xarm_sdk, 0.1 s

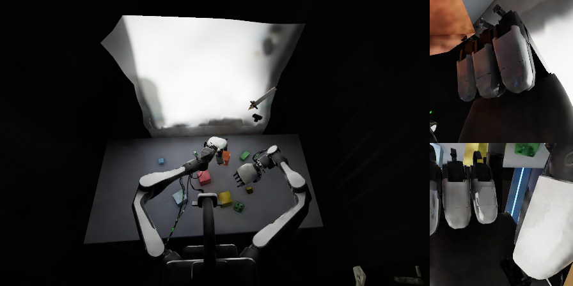R 381 -215 51, -41 -13 -90, 30 -95 0, 49, tips 39 112 70, 42 37 76, 26 76 4, 40 74 -8, 53 73 -26. L 525 -94 91, -20 -72 -66, 96 -26 0, 50, tips 35 -110 72, 35 -34 76, 20 -73 12, 33 -72 -2, 47 -71 -15. Camera -119 -6 1283, 53 -3 -85, -6 -100 0
right.set_servo_cartesian([381.1, -214.7, 51.1, -179.9, 25.4, 17.6])
right.set_gripper_position(433)
right.move_thumb(38.6, 111.9, 70.2)
right.move_index(42.4, 37.5, 76.4)
right.move_middle(26.0, 75.8, 4.2)
right.move_ring(39.7, 73.6, -8.3)
right.move_little(53.0, 73.1, -26.1)
left.set_servo_cartesian([525.1, -93.7, 90.6, -179.8, 48.4, 74.8])
left.set_gripper_position(454)
left.move_thumb(35.4, -109.9, 72.4)
left.move_index(35.0, -34.1, 75.8)
left.move_middle(19.9, -72.7, 11.9)
left.move_ring(33.2, -71.7, -2.1)
left.move_little(47.3, -71.2, -15.5)

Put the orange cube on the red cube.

right.set_servo_cartesian([381.0, -214.5, 51.0, -179.9, 25.4, 17.6])
right.set_gripper_position(415)
right.move_thumb(38.5, 112.5, 70.2)
right.move_index(42.4, 37.9, 76.3)
left.set_servo_cartesian([502.9, -63.8, 110.0, -179.8, 48.4, 75.8])
left.set_gripper_position(28)
left.move_index(34.9, -33.7, 75.9)
